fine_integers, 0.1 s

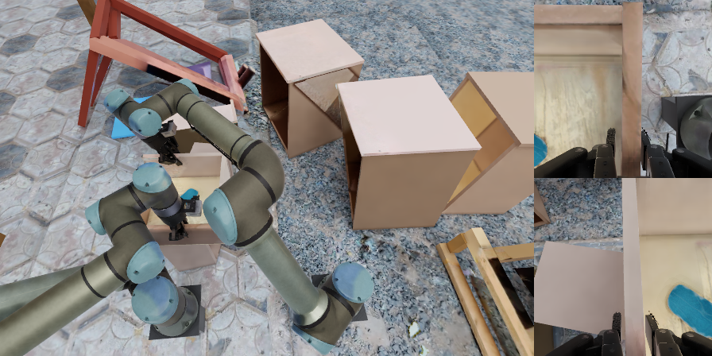R 492 260 474, -2 -34 -94, -100 6 1, 27. L 205 216 471, 1 0 -100, -100 7 -1, 26. Camera -185 -31 1308, 56 -3 -83, -8 -100 -1
49202,26032,47400,19688,-20825,3392,2686,20483,21645,47065,-21448,22900,-140,2594

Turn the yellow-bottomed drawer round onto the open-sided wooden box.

49262,25966,47752,19689,-20828,3390,6087,20434,21714,47170,-21440,22887,-55,6041
